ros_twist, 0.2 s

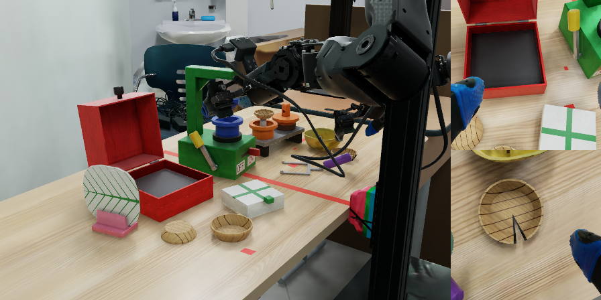R 195 -236 67, 51 -28 -81, -46 -89 2, 83. L 282 178 219, 85 -17 -51, -20 -98 0, 83. Camera -266 912 470, 56 -75 -34, -80 -60 -1

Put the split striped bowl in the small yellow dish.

right_twist: {linear: {x: 0.001, y: -0.002, z: -0.001}, angular: {x: 0.01, y: 0.00, z: 0.00}}
right_gripper: {position: 0.083}
left_twist: {linear: {x: 0.000, y: 0.000, z: 0.000}, angular: {x: 0.00, y: 0.00, z: 0.00}}
left_gripper: {position: 0.084}
